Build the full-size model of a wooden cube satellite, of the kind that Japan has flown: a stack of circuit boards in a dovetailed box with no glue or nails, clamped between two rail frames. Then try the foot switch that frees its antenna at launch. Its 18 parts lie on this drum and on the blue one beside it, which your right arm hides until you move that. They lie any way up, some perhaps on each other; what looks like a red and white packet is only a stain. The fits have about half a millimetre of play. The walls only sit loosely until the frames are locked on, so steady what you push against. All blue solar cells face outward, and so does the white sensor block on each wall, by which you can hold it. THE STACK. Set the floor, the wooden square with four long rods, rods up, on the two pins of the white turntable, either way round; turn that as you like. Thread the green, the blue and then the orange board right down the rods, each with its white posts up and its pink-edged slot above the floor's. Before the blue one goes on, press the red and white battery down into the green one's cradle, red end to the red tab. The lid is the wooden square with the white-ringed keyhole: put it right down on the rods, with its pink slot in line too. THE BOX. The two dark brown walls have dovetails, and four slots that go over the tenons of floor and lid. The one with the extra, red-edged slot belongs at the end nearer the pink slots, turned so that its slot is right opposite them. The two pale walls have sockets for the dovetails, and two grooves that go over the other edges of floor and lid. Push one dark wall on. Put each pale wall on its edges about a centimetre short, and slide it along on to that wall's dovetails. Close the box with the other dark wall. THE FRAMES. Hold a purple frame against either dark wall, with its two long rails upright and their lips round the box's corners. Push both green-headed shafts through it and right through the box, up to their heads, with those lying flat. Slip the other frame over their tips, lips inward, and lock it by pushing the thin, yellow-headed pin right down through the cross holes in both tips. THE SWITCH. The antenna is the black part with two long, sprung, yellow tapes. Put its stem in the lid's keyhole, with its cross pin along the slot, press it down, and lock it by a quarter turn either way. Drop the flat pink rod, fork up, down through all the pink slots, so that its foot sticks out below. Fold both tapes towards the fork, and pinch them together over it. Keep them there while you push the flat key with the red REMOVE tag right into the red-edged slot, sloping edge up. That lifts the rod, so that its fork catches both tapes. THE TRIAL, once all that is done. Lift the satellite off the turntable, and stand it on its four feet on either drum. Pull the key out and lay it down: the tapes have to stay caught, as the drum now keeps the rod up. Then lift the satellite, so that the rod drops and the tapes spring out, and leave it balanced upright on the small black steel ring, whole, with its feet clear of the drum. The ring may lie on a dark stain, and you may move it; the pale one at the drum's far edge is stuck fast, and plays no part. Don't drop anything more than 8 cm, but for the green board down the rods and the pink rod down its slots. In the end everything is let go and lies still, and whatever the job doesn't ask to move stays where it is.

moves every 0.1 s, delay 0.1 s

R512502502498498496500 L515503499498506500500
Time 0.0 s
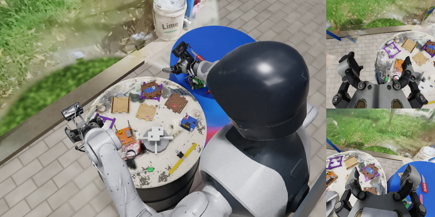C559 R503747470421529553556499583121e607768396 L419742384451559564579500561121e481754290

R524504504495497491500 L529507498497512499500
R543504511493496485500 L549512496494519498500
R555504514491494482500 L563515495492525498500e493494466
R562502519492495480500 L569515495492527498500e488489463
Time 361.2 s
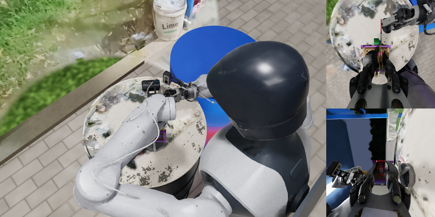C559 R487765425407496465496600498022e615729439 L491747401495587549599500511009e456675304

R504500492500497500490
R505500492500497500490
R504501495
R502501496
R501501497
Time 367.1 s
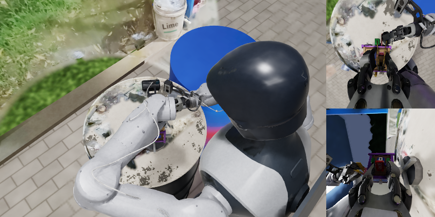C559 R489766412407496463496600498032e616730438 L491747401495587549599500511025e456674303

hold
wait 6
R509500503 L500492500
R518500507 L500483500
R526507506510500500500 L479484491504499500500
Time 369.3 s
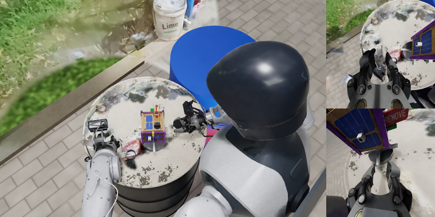C559 R510783398406531484491523597033e631726436 L442761376487565575599500517025e458692254

R492517485521500501500 L497508497e501506498
R481513491511500501500 Le501505498
R475512494 L499501498
R481505510500499500500 L499502498
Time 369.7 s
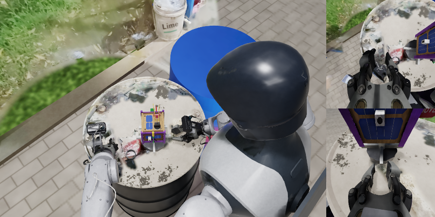C559 R506790392406534491491500600033e625731436 L441764375487565575599499517025e458694254

R489500521501498501500 L499501499
R492499530502496501500
R493499533501495500500
R490498535502496500500
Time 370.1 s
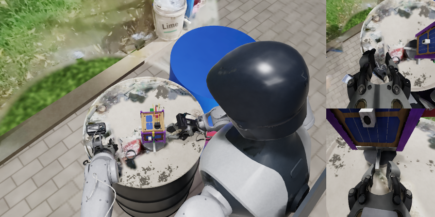C559 R502791396407534483483501598033e622731437 L440764375487565575598499517025e458694254

R488498534503496501500
R489497526502497501500e498499501
R491497522502499501500e499501500
R497498512501502501500
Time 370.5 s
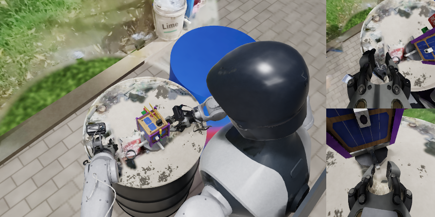C559 R499791405409534476475500597033e622729438 L440764375487565575598499517025e458694254

R502499505501504501500
R502499503500504501500
R501499503
R500499504
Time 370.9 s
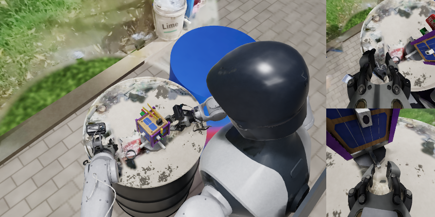C559 R499791405408533479477500597033e622729438 L440764375487565575598499517025e458694254

R500499505
R500499505
R500499505
R499499504
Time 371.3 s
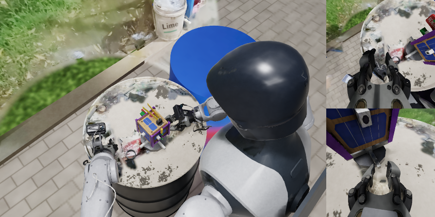C559 R499790406408533479478500598033e623729437 L440764375487565575598499517025e458694254

R500500503
hold
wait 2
R508497503 L508509498498498499505
R516494505 L516517497494496498505
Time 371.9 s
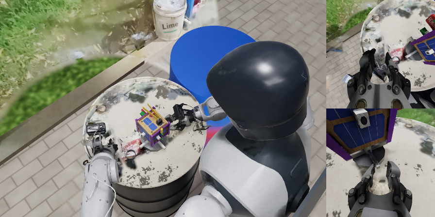C559 R500790407408533480479499598033e624728437 L440765375485566574598500520027e458694256

R520493503 L533531496489496496520
R520493502 L540538496486495495518
R512496500 L545542495485495494528
R504498499 L544541496485495495520
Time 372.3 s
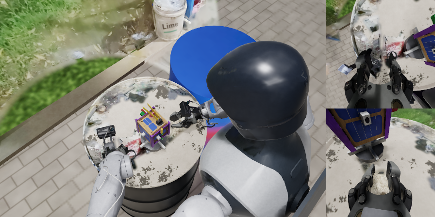C559 R507788409408533481479499598033e630725437 L452779372482579559595499530053e455696263

R501499497 L537533496488497496512
R500499497 L530524498492498496500e496514522
R500499497 L515513499496499498500e499510510
R500499497 L507504501
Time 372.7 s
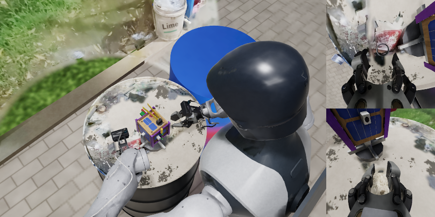C559 R507788409408533481479499598033e630724437 L462789371483586548594499534065e452700272

R500499498
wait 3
L500504501
L500507502
L499509503500501500500
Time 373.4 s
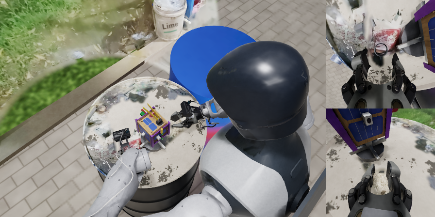C559 R507787408408533480479499598033e630724437 L463790371484587547594499534065e452701273

L499510503500502499500
L499510502
L499510502500501500500
L500510502
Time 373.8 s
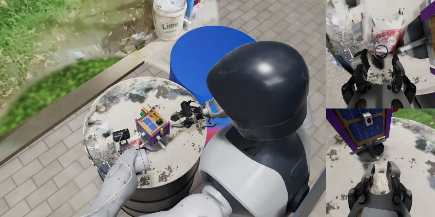C559 R507787408408533480479499598033e630724437 L463794373485587548595499532065e452702275

L499509502
L499507501500501500500
L500506501
L500507502
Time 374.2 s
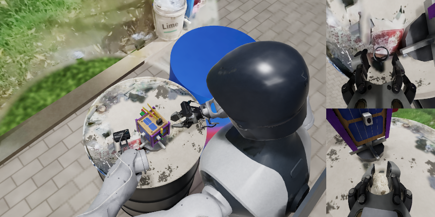C559 R507787408408533480479499598033e630724437 L462797373485587548595499532065e452704277

L500507502500502500500
L500506501
L499505500
L501503500
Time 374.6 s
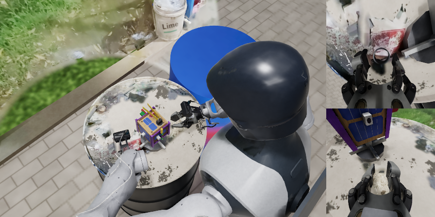C559 R507787408408533480479499598033e630724437 L462799374486587548595499530065e452704278

hold
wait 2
L501501500
L500501499
L500501499
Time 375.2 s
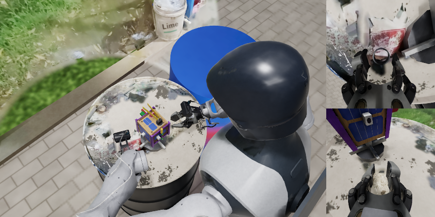C559 R507787408408533480479499598033e630724437 L462799374486586548595499530065e452705278

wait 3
L500500499
L500499499
L500499499500499500460
L500499500500499500460
L502500500500500499460
L502500500500500499460
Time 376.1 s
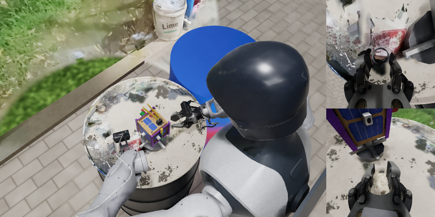C559 R507787408408533480479499598033e630724437 L461799374485586548595499531048e452705277

L502500500500500499460
L501500500500500500460
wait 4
R506495511500501498500 L501490500
R513490523500503497500 L501480500
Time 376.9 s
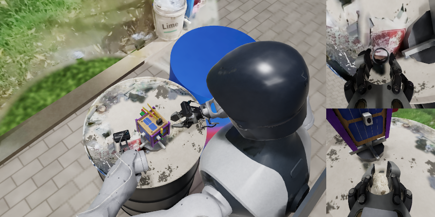C559 R508787409408535480478500598033e633722437 L463799373486587548595499530048e452703275

R521480544501506496500 L492456498503500498490
R529474555501507494500 L485438494505500495490
R531470563502508494500 L478427497508498496490
R531471563502508494500 L478425501509498496490
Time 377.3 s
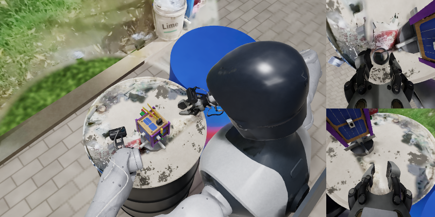C559 R519779428410542486486502599033e643713434 L460778371492585551595491530048e454697266

R532471563502509494500 L487427515511499496490e508492479
R532471564502509494500 L494430528512498497490e502496495
R532470563502508494500 L511441540511500496490
R531470563502508494500 L520448548510501495490
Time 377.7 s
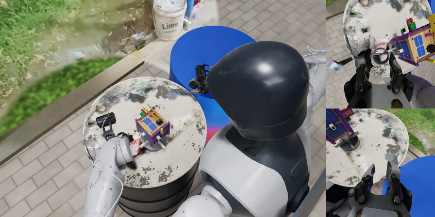C559 R532768451414552495496503600033e653705428 L459752380497578563593479530048e455693263

R531470563502509494500 L530455552509502495490
R532470563502509494500 L535460552507502496490
R532470562502508495500 L543468551505504496490
R531469562502508495500 L546471550505504496490e496507554
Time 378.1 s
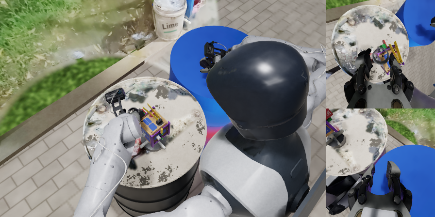C559 R543759472419559504506501600033e656702426 L472739398505572569592470525047e452692277

R524475550501507496500 L549481548503505498490e500510558
R516480537501505498500 L554491547501507499490
R506490518 L556503544499508501490
R500495507 L554510543498508503490
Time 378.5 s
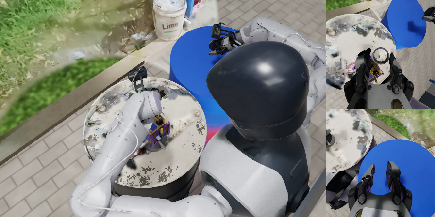C559 R553751490424564511514499599033e655702426 L496734419513571569593467516047e454694304

R498499500 L549525539497508506490
L544536537497508508490e526512554
L536550530496508509490e528518547
L531558524494509509490
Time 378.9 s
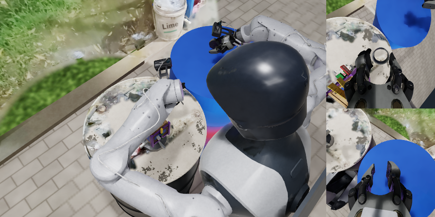C559 R553751490424564511514500599033e655702427 L515748434514576564597477505047e463697326

L520565516493508510490
L511568510493506510490
L506571506493505511490e527528522
L506570506493506511490e530531521
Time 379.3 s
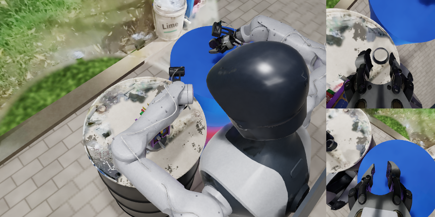C559 R552750490424564511514500599033e655702427 L521776439508583555600493496047e474705338

L506559503495504507490
L501546502497501504490
L498530502
L498518502
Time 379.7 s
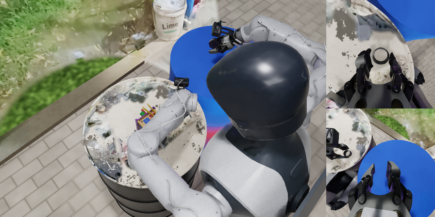C559 R552750490424564511514500599033e655702427 L523796439505587549600498492047e482714343

L498507502
L498501502
L498498502
L498498502
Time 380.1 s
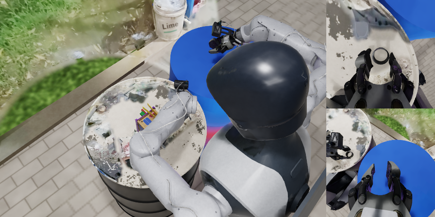C559 R552750490424564511514500599033e655702427 L523799439505587550600499492047e483716343

L498498502
L498498502
L498499502
L498499502
L498499501
hold
L500501501
L500503500
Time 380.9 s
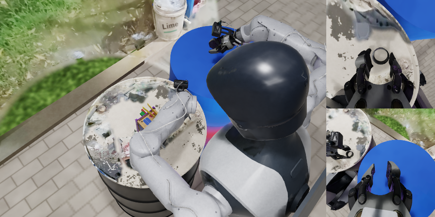C559 R552750490424564511514500599033e655702427 L522798439505587550600499492047e483716343

L500504500
L501505499
L501505499
L500500500
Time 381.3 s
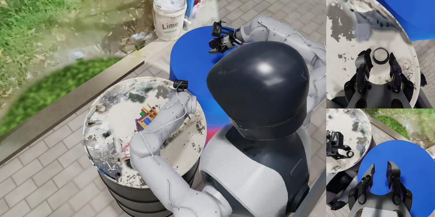C559 R552750490424564511514500599033e655702427 L522799440504586551600499492047e483716343

L500500500
hold
hold
hold
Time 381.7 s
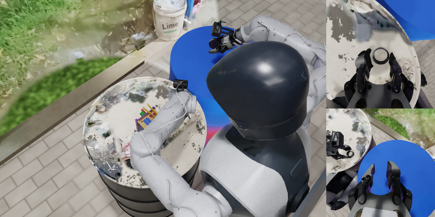C559 R552750490424564511514500599033e655702427 L522799440504586550600499492047e484716343

L501500499500500500518
L501500499501500500518
L500500500500500500516
L499501500
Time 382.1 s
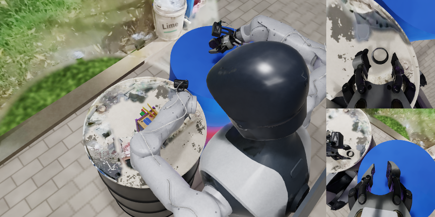C559 R552750490424564511514500599033e655702427 L523799440505586550600499492062e484716343

hold
hold
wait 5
R492501488500496500500 L500491497
R485503476500492501500 L500481494
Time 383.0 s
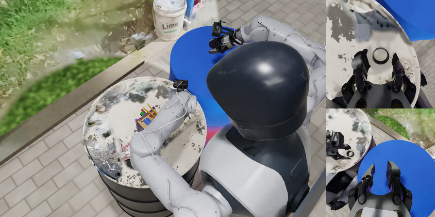C559 R552750490423564511513500599033e655702427 L522798440505586550600499492064e483715343

R473507457499487502500 L490461498502501500500
R467510445499483503500 L482447501502503499500
R463511438499480503500 L471438511503505499500
R464511440498481502500 L465436518504506499500
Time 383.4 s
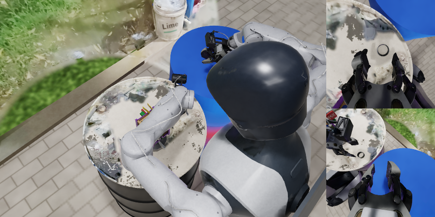C559 R539753469420560492490500599033e652703429 L518780439509586551599498487065e475706339

R464511439498481503500 L458436516505505499500e482480485
R464511439499481503500 L455437511505506499500e481484483
R464511439498481503500 L450445497505507498500
R463509439498480503500 L444451486506508498500
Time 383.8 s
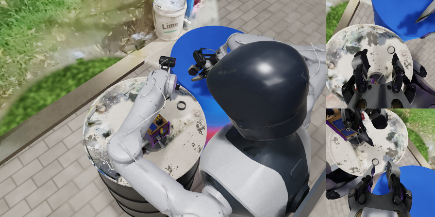C559 R525756445423556470464501593033e644707434 L501755442517582555597497475065e467698331

R464510439499480503500 L441465471506509497482
R463510438498480503500e463524514 L443473461506510497482
R464510437498481503500e458528512 L446484452506510498489
R463510439498481504500 L450490448507510498500e479514441
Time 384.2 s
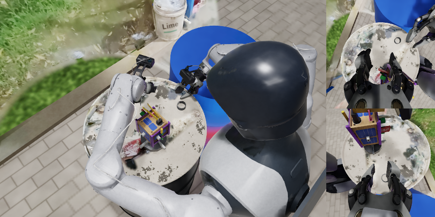C559 R512760424431553451442500582033e632713439 L482745429528577558592496461048e457695314

R471507450498484503500 L456501442506511497485e485520440
R477505463499489502500 L461509439506510496485
R488503481500495501500 L474518437506510497491
R497502493 L485526435505511497500
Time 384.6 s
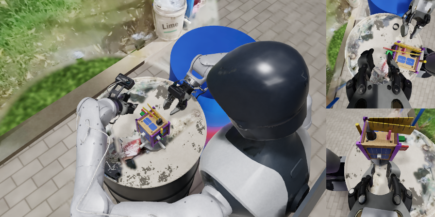C559 R501762406440549437427499569033e619721442 L465746402543568559582498443034e451701288

L507535440504511497500
L521541447504509497500
L527535459503508497500
L520527469502505498500
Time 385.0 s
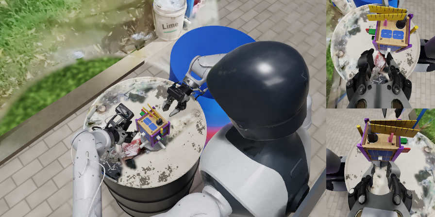C559 R501762406440549437427499569033e618721442 L471760381554563556573499431034e453707271

L511512485
Re499495502 L503505494
Re498495502
R499498502
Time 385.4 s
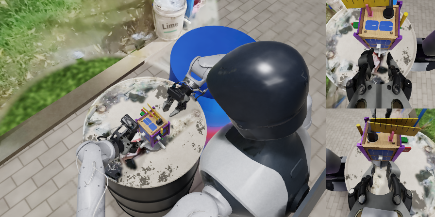C559 R502763406440549437427499569033e618720442 L474763377556561556571499430034e455709266

R499498501
hold
Re496484505
Re493471508
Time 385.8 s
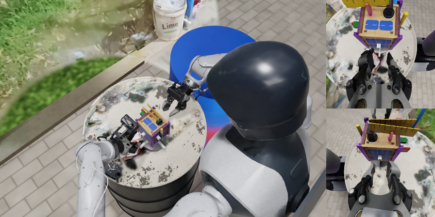C559 R501763405439548437427499569033e617717443 L474763377556562556571499430034e455709266

R501500503e491464508
R500500502e489462507
R498497502e487460505
R497493504e485458504
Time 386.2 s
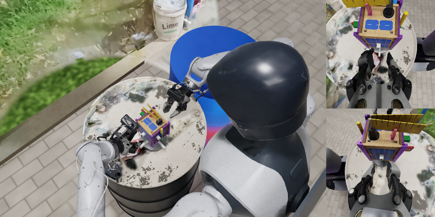C559 R502765404441550436427500568033e614707445 L474763377556562556571499430034e455709266

R497492507e483454502
R499496507e479449500
R501498507e475445498
R502499507
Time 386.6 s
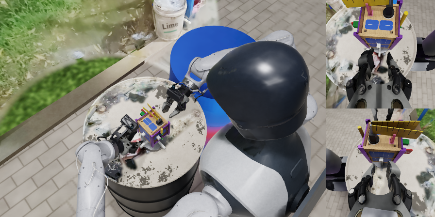C559 R501763403441548436426500568033e610699445 L474763377556562556571499430034e455709266

R502499510
R502499509e488469497
R502499508e488470497
R502499510
